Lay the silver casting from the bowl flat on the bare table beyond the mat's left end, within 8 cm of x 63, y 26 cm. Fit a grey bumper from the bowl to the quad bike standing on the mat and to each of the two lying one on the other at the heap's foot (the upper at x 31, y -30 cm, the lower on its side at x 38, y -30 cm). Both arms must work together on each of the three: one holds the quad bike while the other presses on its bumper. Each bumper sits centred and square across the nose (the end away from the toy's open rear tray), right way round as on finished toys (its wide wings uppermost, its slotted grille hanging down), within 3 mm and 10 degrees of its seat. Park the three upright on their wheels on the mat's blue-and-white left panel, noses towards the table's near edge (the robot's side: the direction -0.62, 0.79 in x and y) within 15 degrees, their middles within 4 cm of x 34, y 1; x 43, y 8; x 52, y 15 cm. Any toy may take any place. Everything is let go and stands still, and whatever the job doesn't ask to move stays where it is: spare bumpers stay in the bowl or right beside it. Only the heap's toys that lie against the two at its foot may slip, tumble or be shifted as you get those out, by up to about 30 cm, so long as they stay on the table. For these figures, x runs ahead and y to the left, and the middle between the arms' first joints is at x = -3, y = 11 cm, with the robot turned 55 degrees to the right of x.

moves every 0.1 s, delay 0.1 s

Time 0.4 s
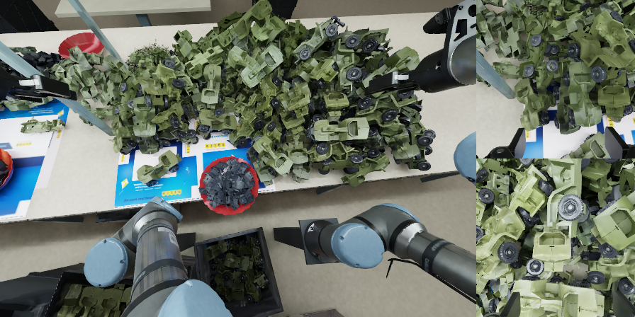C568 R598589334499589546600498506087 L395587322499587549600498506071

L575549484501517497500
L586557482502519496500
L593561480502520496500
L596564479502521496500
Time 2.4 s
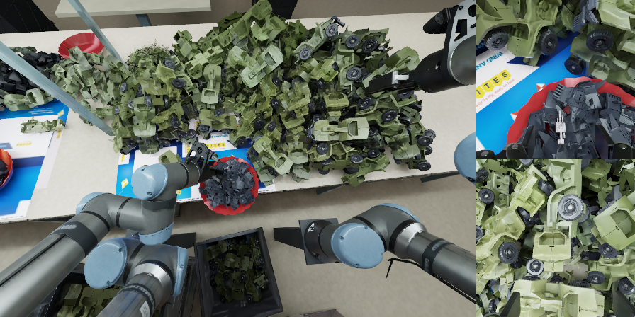C568 R598589334499589546600498506087 L487660303543581539579486441062

L501506499
L501503499
hold
hold
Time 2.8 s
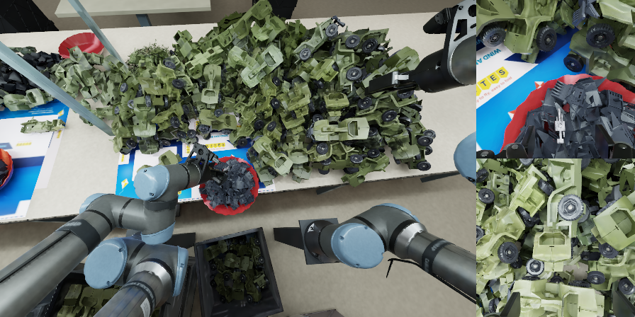C568 R598589334499589546600498506087 L487662303544581539579486440062

hold
hold
hold
L500507501500499500460
L501515502500499500460
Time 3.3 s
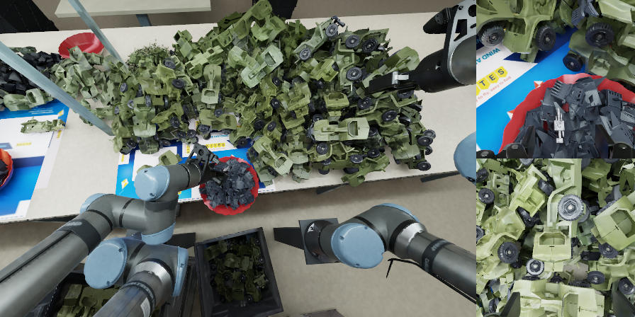C568 R598589334499589546600498506087 L487662303544581539579486440062

L503525504500499500460
L504532505
L505531506500499500468
L506527507500499500482
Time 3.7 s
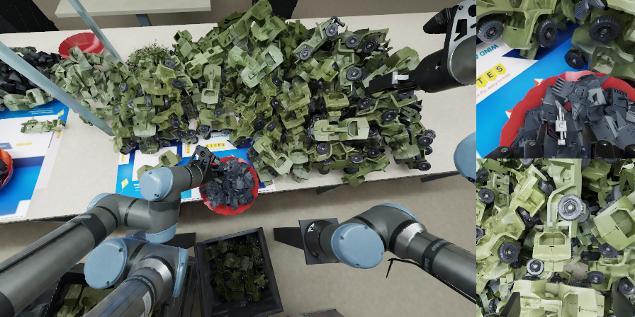C568 R598589334499589546600498506087 L488667303544581539579486441031

L505519505
L503512504
L502507502
L501503501
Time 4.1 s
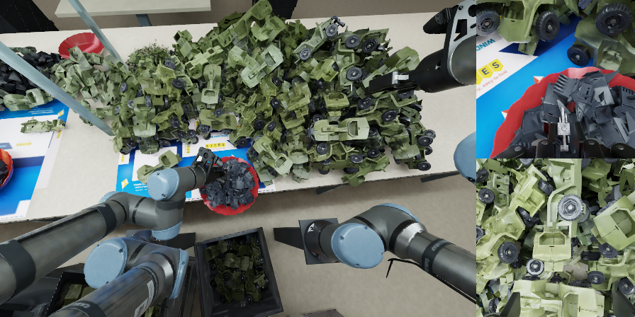C568 R598589334499589546600498506087 L489672305544581539580486441021

hold
hold
hold
hold
